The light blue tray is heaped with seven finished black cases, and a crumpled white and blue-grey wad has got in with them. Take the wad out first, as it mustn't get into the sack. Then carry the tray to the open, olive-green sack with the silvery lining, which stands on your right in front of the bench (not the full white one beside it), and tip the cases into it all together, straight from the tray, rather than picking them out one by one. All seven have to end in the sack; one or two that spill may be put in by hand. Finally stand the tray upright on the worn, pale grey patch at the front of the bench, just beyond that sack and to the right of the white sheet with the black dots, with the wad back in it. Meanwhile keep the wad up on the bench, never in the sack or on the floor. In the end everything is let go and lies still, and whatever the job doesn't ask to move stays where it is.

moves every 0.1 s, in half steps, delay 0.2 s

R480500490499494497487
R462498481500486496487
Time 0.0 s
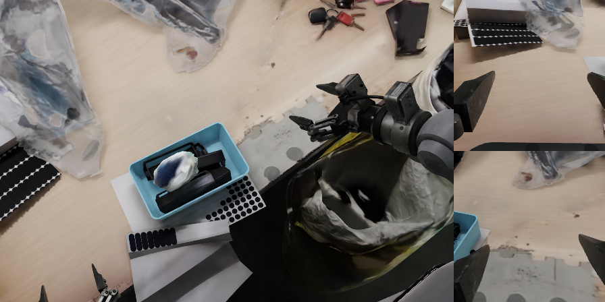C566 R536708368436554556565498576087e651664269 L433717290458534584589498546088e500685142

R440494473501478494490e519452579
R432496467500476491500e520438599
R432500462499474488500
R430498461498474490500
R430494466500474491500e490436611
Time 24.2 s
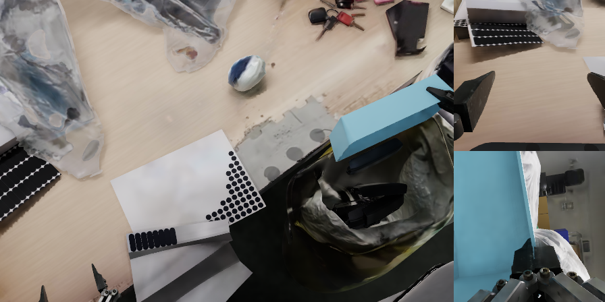C566 R591685365424506564497400507004e649651227 L433717290458534584589498546088e500685142

R509508487507500504496
R507506486509500504496
R510502489510502507496e510482507
R508502493506502505496e524456519
R501510494
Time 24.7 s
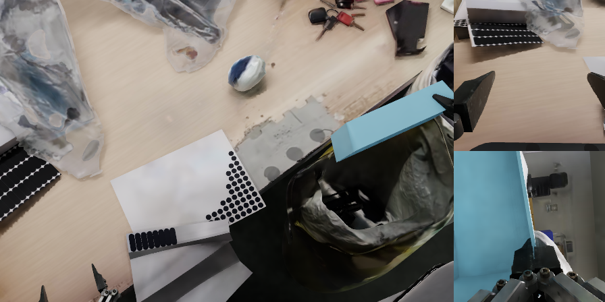C566 R593684362424496565503400497004e649649227 L433717290458534584589498546088e500685142

R502508496
hold
hold
hold
hold
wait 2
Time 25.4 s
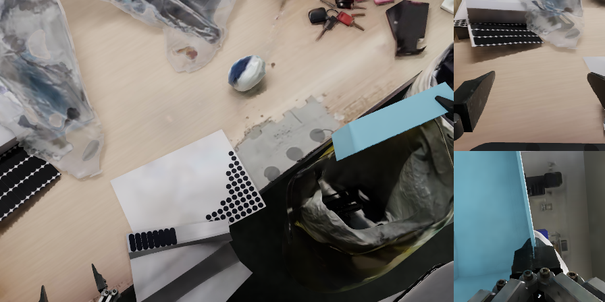C566 R593685362424497565502400498004e652644229 L433717290458534584589498546088e500685142

hold
R491502505495498496496
R484502510490498493496
R466498519483496489496e542412556
R454498526477494484496e550382580
R435506524469488478496
R434504526468488480496
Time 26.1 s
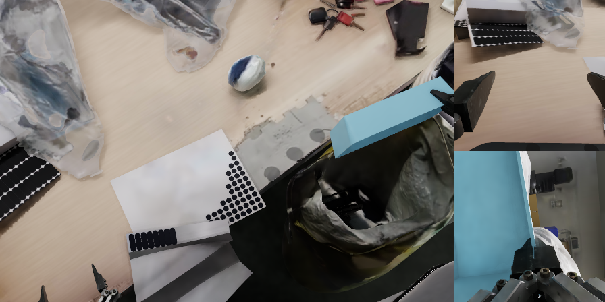C566 R589686366424510564496401510004e657633237 L433717290458534584589498546088e500685142

R434498530469488481496e520410596
R438498532470488479496e512414602
R435500528469488478496
R436498531470490479496
R435496533472490480496
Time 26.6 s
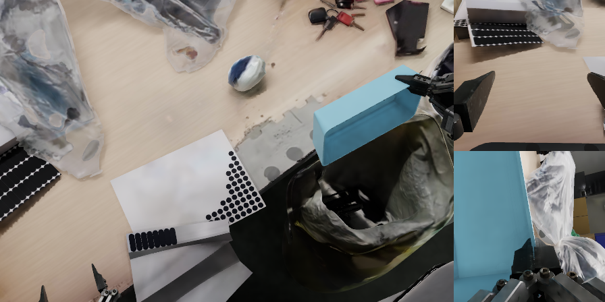C566 R574688375425544549476412541004e662613262 L433717290458534584589498546088e500685142

R437496534472490480496
R442498536472490480496e485492608
R446500538471492481496e478502614
R453518533470494479496
R457530528472494480496
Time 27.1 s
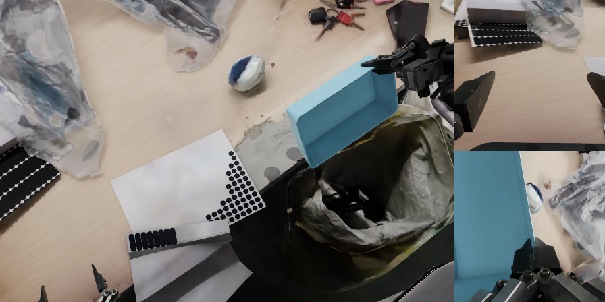C566 R561691381433568528458433561004e658611287 L433717290458534584589498546088e500685142

R460542523472496480496
R465550521471498477496
R465552516470498479496
R463552517472498480496
R466554519470498479496
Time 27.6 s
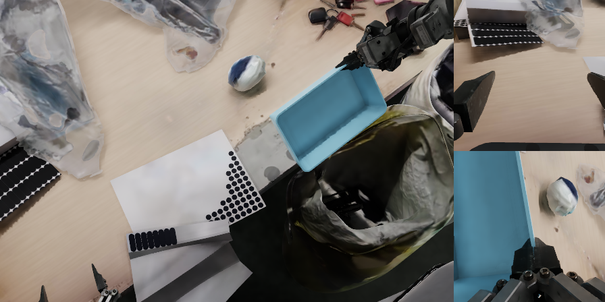C566 R553703384448585506446462575004e647619312 L433717290458534584589498546088e500685142

R464554518470498479496
R463552520470500479496
R464552518470500479496
R466556519470498479496
R468556520471498477496
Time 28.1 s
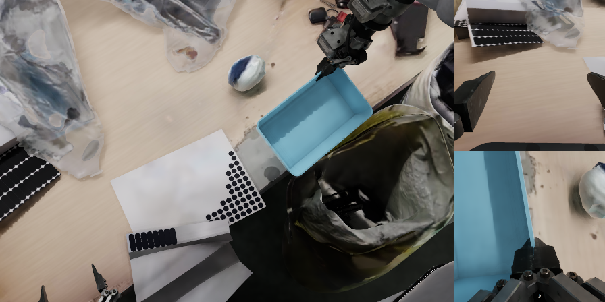C566 R546717387466592480440495580004e626629333 L433717290458534584589498546088e500685142

R471556519475500479496
R474550516479500483496
R486536511486500488496
R494530508492502494496
R501526507495502496496
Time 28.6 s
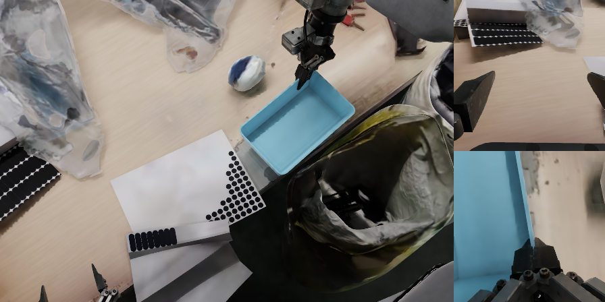C566 R540728389479591463440518578004e604635345 L433717290458534584589498546088e500685142

R501526503e471494510
R500522500497500496496e473490509
R506516505
R500510504
R499510502
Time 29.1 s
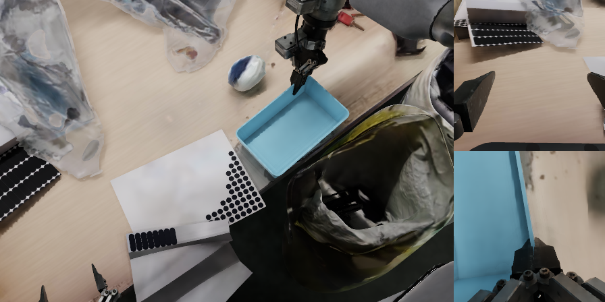C566 R540734390481590461441521578004e597635347 L433717290458534584589498546088e500685142

R501514498
R503516499e484490505
R503512499e483486507
R507504504
R505500503
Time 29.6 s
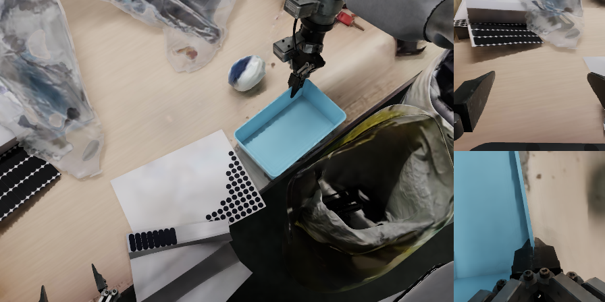C566 R540737389481590461441521578004e595634348 L433717290458534584589498546088e500685142

R502498501
hold
R504486506498498499540
R505472512498498499540
R504444529502500501540
R505422536501500503540
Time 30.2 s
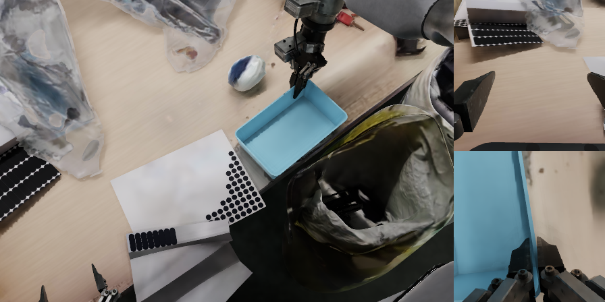C566 R541735390482590460441523577028e592631349 L433717290458534584589498546088e500685142

R488418543502502505540
R487428549505502503530
R473452542506500505515
R468474538507502508500
R464490529504502511500
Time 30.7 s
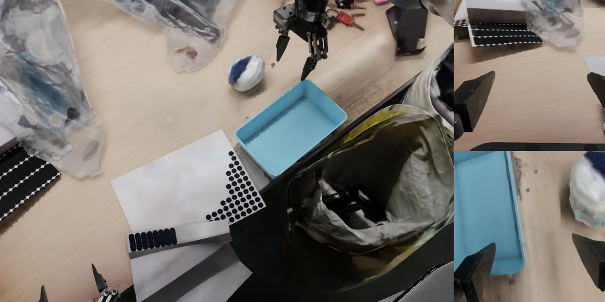C566 R535718400475589462440517579081e585622351 L433717290458534584589498546088e500685142

R464496524503502513500
R470502521504502511500
R472502517504502511500
R481500511503502508500
R482500509503502508500
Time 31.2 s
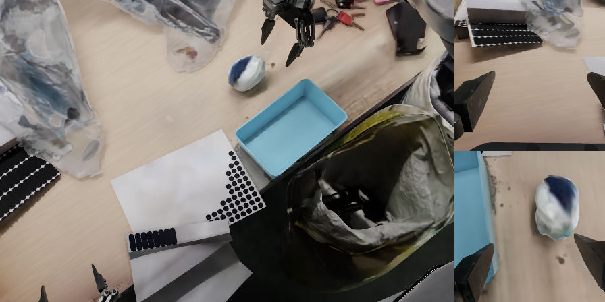C566 R527718405466587465441509580081e580622351 L433717290458534584589498546088e500685142

R485500508503502508500
R488500507501502507500
R496498505
R493498505502500505500
R487498505503500508500
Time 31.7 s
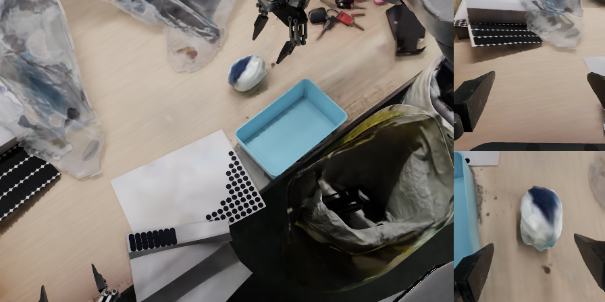C566 R524718407461586467442504581081e579624351 L433717290458534584589498546088e500685142

R487500505500502509500
R494500504499502506500e496498500
R496500505502500505500e496494500
R503502504
hold
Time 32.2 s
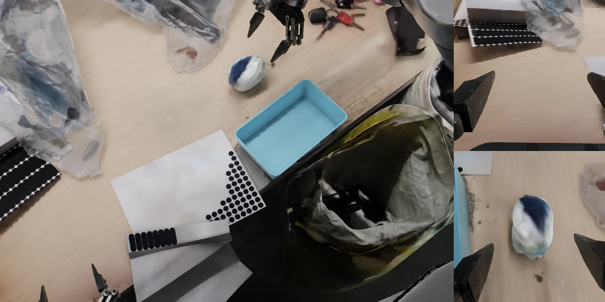C566 R520718408455584469442499581081e579625351 L433717290458534584589498546088e500685142

hold
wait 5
R496508494498506499507
R492518489498510499507
R486534484501508498505
R482540482
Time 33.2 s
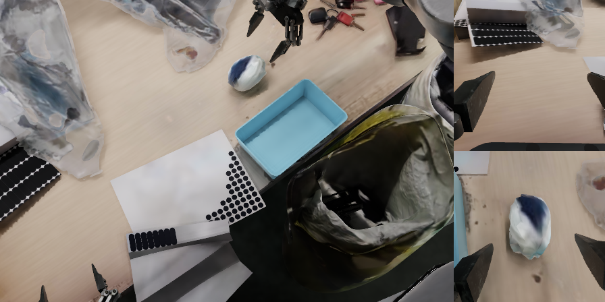C566 R519720407454584471446499584086e581624351 L433717290458534584589498546088e500685142

R486530482498502499500
R491528487
R487528489
R486528488
R487524489
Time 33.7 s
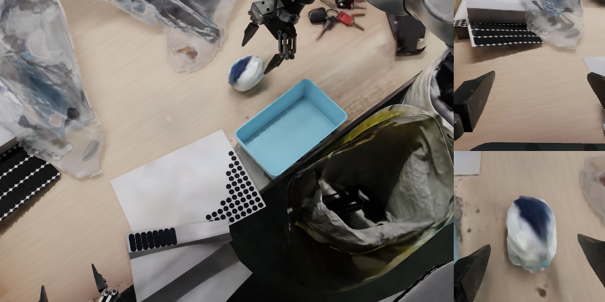C566 R516727405454584472447499585087e582625351 L433717290458534584589498546088e500685142

R492518494
R492516494
R490516493
R490516493
R492514494
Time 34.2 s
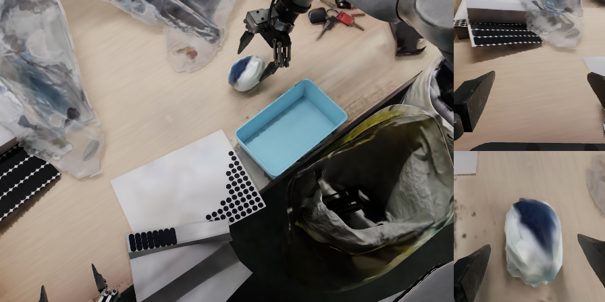C566 R514730403454584472447499585087e580626351 L433717290458534584589498546088e500685142

R495510497
R497506496
R498504499
hold
hold
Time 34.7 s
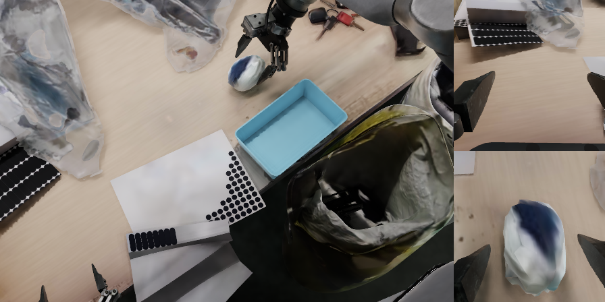C566 R513732403454584472447499585087e580627351 L433717290458534584589498546088e500685142

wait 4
R498500499500500500460
R498500499500500500460
R498500499500500500460
R498500499500500500460
R498500499500500500460
R500498500500500500460
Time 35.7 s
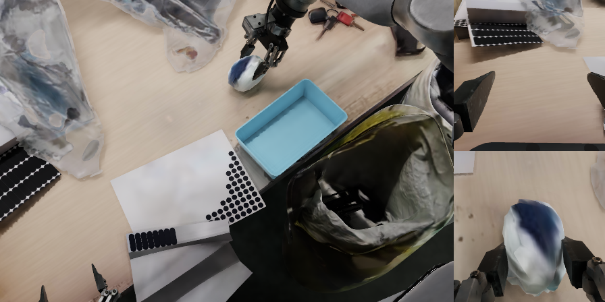C566 R513732403454584472447500585049e579627351 L433717290458534584589498546088e500685142

R500498500500500500460
R502484496
R504470491
R513438482
R520416472
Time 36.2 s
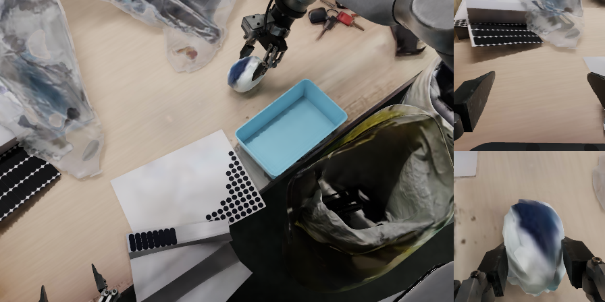C566 R513729401454584471447500585049e585622350 L433717290458534584589498546088e500685142

R526416455
R532430440501502503490
R539462430
R537482429499504502490
R537496429e589504464
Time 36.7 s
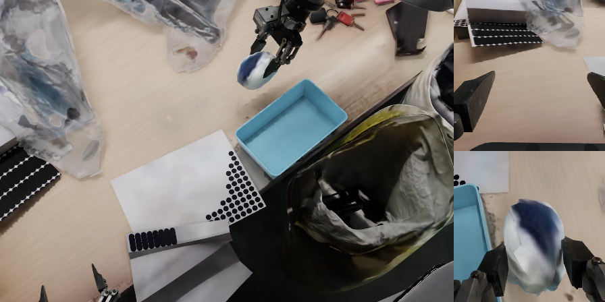C566 R520714391453584473449499586049e601612346 L433717290458534584589498546088e500685142

R537498429499504502490e588512461
R530498430498504504490
R532500431499504502490
R530520439
R526536446499502502490
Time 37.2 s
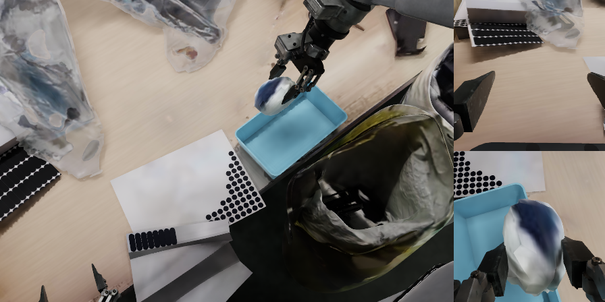C566 R529715373452584475452499588049e621612338 L433717290458534584589498546088e500685142

R520534463
R515536478
R507538490e502516501
R509540491e499518502
R504532495
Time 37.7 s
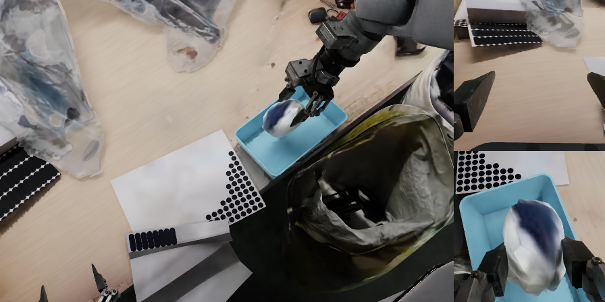C566 R532723366452584475452499588049e626614335 L433717290458534584589498546088e500685142

R504526500
R504518500
R504516500
R504518500
R505520498
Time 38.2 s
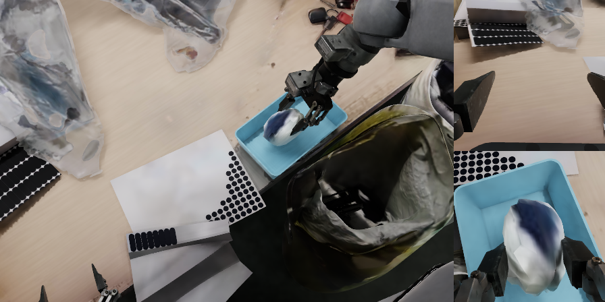C566 R532729366451584475453499588049e625617335 L433717290458534584589498546088e500685142

R505518498
R503512499
R503508499
R502504501
R504502502
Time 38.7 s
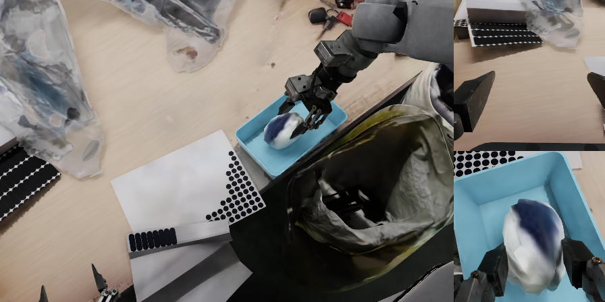C566 R533731366452584475453499588049e625617336 L433717290458534584589498546088e500685142

R504502502
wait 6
R500490500500502500527
R500480500500502500527
R501454498501502498524
R502434501501502498510
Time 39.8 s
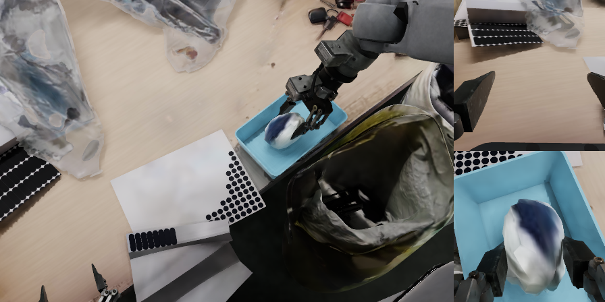C566 R534729365453584475454500589070e627617334 L433717290458534584589498546088e500685142

R513428504505504494500
R530434503508508488500
R543442499511514483500
R552448499512516479500
R529464496508508488500
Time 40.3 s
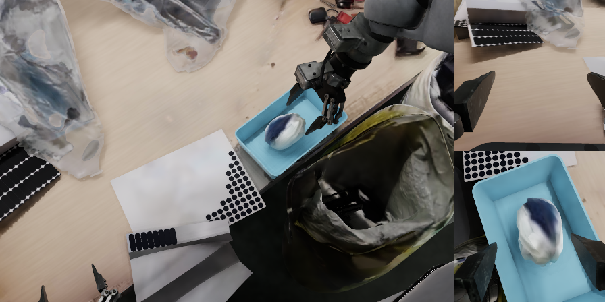C566 R543716365463591483461502592075e634616328 L433717290458534584589498546088e500685142

R526468497508508488500
R541472498509512482500
R533468496507510486500
R525472499507508490500
R522478500506508492500
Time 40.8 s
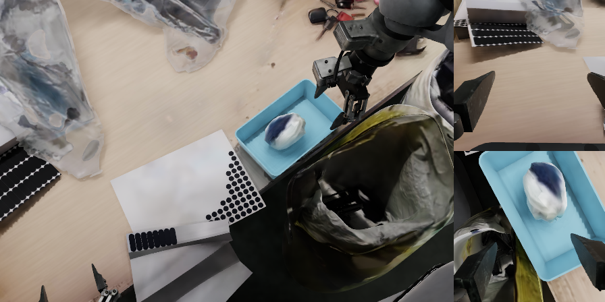C566 R553709364475596491470501595075e641618322 L433717290458534584589498546088e500685142

R519482498504506493500
R513484500504504493500
R511486501505504494500
R509488500504504495500
R509488500
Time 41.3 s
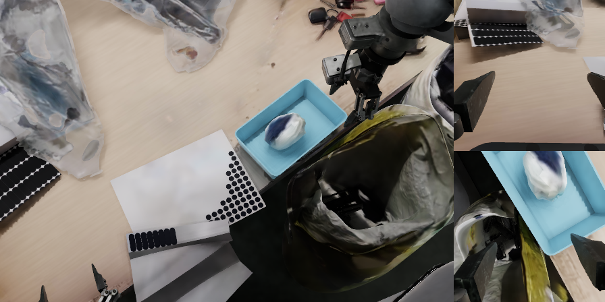C566 R558706364481598495475500597075e643619319 L433717290458534584589498546088e500685142

R508488502504502497500
R510488503504504495500
R504492500
R500494500
R499496502
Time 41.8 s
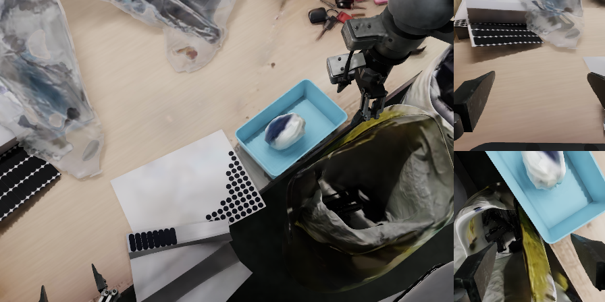C566 R560705364485599497477499597075e644619318 L433717290458534584589498546088e500685142

R499496502
R499496502
R499496502
R497496501
R497496501
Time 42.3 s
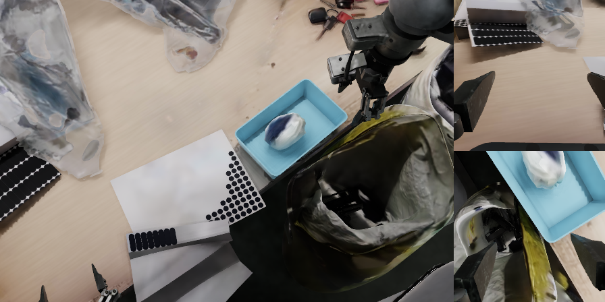C566 R560705364485599497477499597075e644620318 L433717290458534584589498546088e500685142

hold
hold
hold
hold
hold
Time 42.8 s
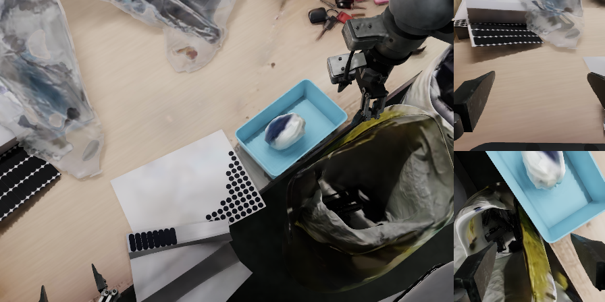C566 R560704364484599497477499597075e644620318 L433717290458534584589498546088e500685142

hold
hold
hold
hold
hold
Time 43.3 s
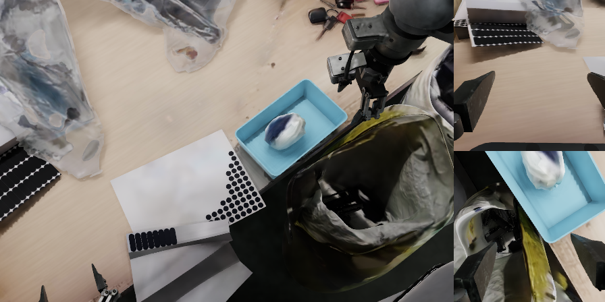C566 R560704364484599498477499597075e644620318 L433717290458534584589498546088e500685142

done
